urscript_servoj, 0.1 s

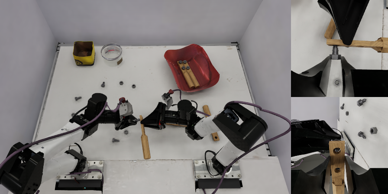R joints 39 94 19 61 -36 81, 177 18 134, 20 96 -21, 1 -22 -98, 26. L joints -30 62 24 7 46 28, 189 67 135, 15 -91 -38, -99 -17 1, 20. Camera -164 18 978, 49 0 -87, -1 -100 0
servoj([0.6887, 1.6468, 0.3288, 1.0606, -0.6263, 1.4083]) # right
rq_move(182) # right
servoj([-0.5261, 1.0868, 0.4212, 0.1184, 0.8060, 0.4847]) # left
rq_move(199) # left

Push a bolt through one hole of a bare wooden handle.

servoj([0.6887, 1.6468, 0.3288, 1.0602, -0.6238, 1.4083]) # right
rq_move(255) # right
servoj([-0.5261, 1.0868, 0.4212, 0.1183, 0.8033, 0.4839]) # left
rq_move(255) # left
